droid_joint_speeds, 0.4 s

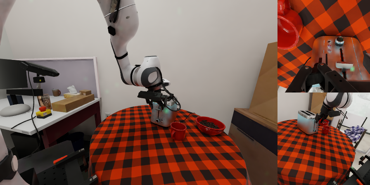R joints -7 28 8 -122 -5 168 -8, 648 30 152, 30 5 -95, -21 98 -1, 66. Camera 139 -330 422, 67 70 -25, 72 -69 -1

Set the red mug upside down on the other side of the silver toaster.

[-0.06, 0.24, -0.01, 0.63, -0.19, -0.82, -0.49, 0.27]
